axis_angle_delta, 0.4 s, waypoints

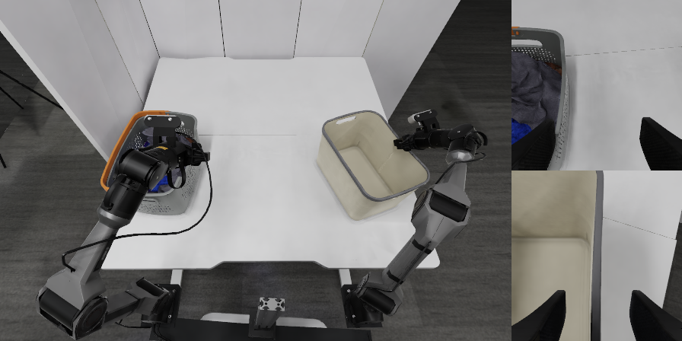R 497 -504 216, 60 21 -77, 33 -95 -1, 48. L 318 202 401, 73 -12 -67, -13 -99 4, 64. Camera -107 22 953, 54 0 -84, 0 -100 0

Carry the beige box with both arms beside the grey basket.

right position: 0.6 0.2 -1.6; rotation: -0.02 -0.08 1.00 1.0; gripper: 4.0
left position: 0.0 0.0 0.0; gripper: 6.3
